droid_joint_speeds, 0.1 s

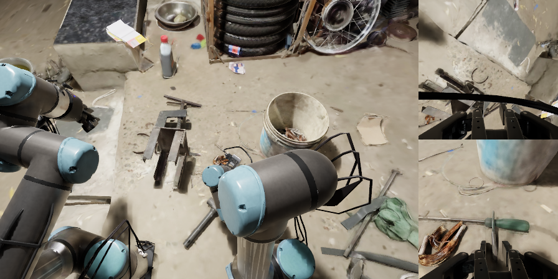R joints 109 -74 147 -181 -119 236, 376 -149 19, 41 -38 -83, -67 -74 0, 31. L joints 73 -126 111 -103 -82 38, 377 342 437, 49 -1 -87, 70 60 39, 30. Camera -88 -15 989, 56 -1 -83, -1 -100 1

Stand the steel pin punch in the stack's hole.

[0.02, -0.01, -0.01, 0.05, -0.02, 0.01, 0.64, 0.00, 0.00, 0.00, 0.00, 0.00, 0.00, 0.66]
